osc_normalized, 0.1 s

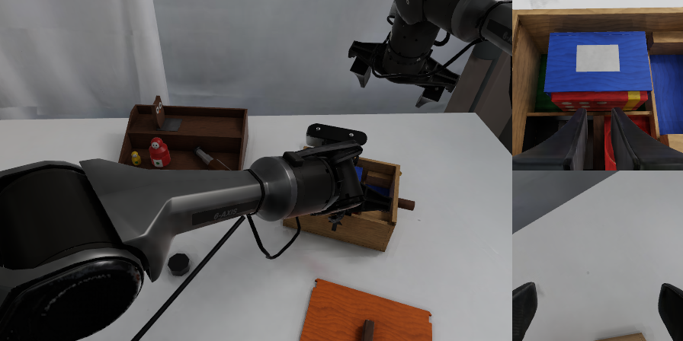R 558 -238 181, 50 -16 -85, -50 -86 -12, 91. L 419 -130 63, 62 -21 -75, -32 -95 0, 18. Camera 16 -10 485, 74 1 -67, 1 -100 -1

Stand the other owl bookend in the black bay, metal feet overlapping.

[0.000, 0.000, 0.000, 0.000, 0.000, 0.000, -0.81, -0.028, 0.023, 0.070, 0.003, -0.008, 0.007, 0.62]
